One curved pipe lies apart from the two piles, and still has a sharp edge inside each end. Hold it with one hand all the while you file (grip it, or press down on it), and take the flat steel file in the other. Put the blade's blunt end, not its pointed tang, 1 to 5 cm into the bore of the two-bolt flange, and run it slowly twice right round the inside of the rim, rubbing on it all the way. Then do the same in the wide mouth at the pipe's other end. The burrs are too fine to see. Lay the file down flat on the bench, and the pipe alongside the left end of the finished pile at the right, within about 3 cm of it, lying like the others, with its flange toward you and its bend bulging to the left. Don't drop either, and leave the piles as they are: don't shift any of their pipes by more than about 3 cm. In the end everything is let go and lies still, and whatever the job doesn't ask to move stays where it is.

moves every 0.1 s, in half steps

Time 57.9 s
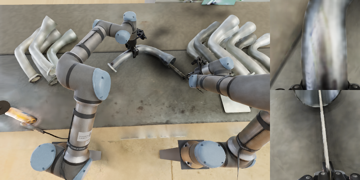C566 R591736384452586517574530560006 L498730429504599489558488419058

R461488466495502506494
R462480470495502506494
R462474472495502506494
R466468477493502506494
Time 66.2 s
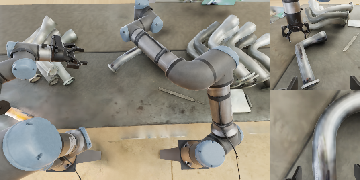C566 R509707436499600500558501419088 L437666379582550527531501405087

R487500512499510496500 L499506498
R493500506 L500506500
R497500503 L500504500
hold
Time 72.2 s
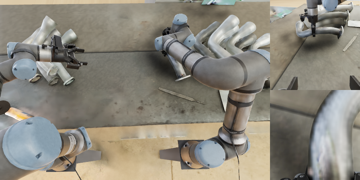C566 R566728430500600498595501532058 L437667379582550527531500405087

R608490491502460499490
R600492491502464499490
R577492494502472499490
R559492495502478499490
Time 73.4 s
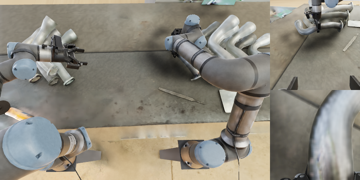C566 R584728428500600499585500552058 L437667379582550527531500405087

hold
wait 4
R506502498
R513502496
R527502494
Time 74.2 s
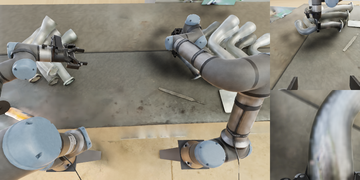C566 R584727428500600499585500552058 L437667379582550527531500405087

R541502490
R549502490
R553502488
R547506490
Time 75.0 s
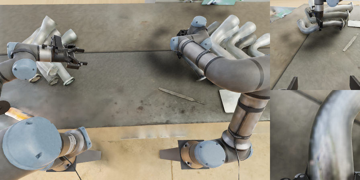C566 R593728426500600499585500552058 L437667379582550527531500405087

R506502498
hold
hold
hold
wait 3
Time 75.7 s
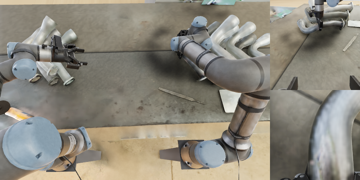C566 R594728426500600499585500552058 L437667379582550527531500405087

R498490501500500500515
R498482501500500500515
R498456501500500500515
R498432501500500500515
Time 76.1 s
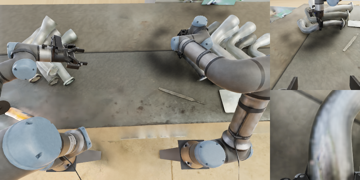C566 R594726426500600499585500553064 L437667379582550527531500405087

R494400502500500500515
R491382498
R482360497
R474346497
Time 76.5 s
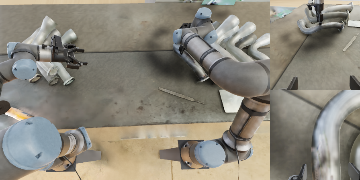C566 R593713427500600500585500553072 L437667379582550527531500405087

R472352496
R472364496
R476394497
R480420497
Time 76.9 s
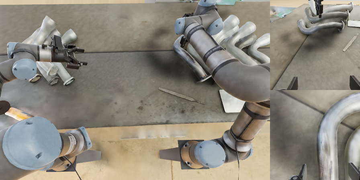C566 R590697426500600500585500553072 L437667379582550527531500405087

R487450498
R491472497
R493486498
R495494497
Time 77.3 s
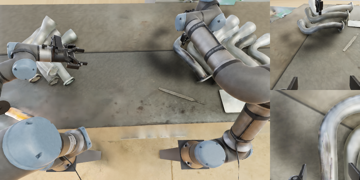C566 R589691426500600500585500553072 L437667379582550527531500405087

R496498499
R496502499
R498502499
R498504499
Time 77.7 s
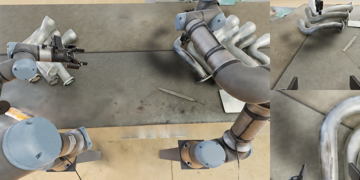C566 R589690426500600499585500553072 L437667379582550527531500405087

hold
hold
hold
hold
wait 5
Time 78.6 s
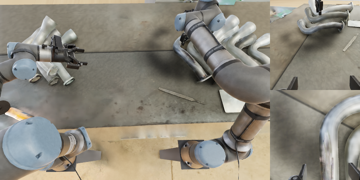C566 R589691426500600499585500552072 L437667379582550527531500405087

hold
hold
hold
hold
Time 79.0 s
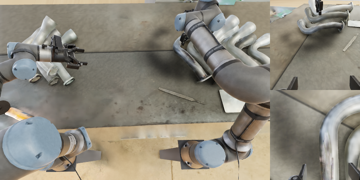C566 R589691426500600499585500552072 L437667379582550527531500405087

hold
hold
hold
hold
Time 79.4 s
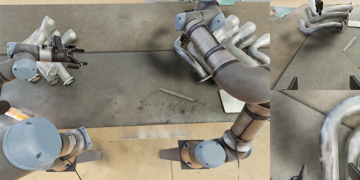C566 R589691426500600499585500552072 L437667379582550527531500405087

hold
hold
hold
hold
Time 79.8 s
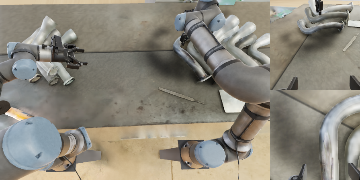C566 R589691426500600499585500553072 L437667379582550527531500405087

done
